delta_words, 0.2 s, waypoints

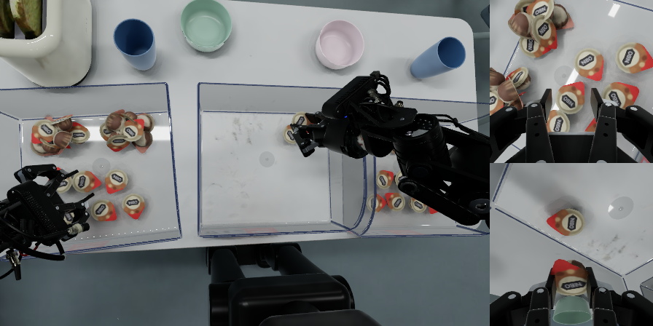R 217 598 131, -29 90 31, -78 -3 -63, 33. L -220 636 0, 27 89 36, 50 19 -84, 50. Camera 709, 16 98 8, 99 -16 0

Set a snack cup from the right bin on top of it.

R left 18 down 19 near 8 ccw 1 tipright 2 close 10 L left 18 down 18 near 8 tipaway 0 open 1
